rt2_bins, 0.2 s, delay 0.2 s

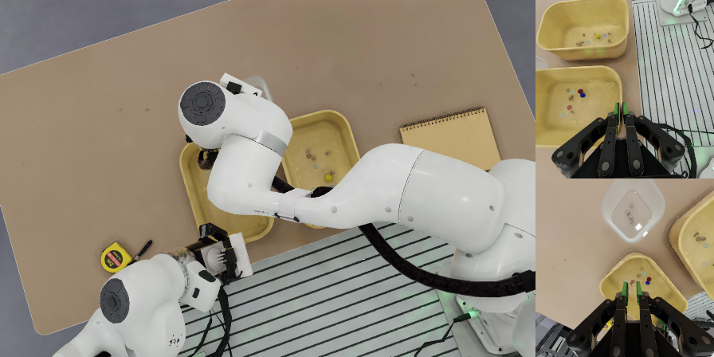R 490 87 106, -2 0 -100, -62 -78 1, 15. L 296 128 63, 8 -58 -81, -99 3 -12, 5. Camera 258 66 1251, 13 -4 -99, -33 -94 0

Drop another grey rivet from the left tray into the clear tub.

0 116 139 114 128 129 121 205 128 128 128 128 128 128 255
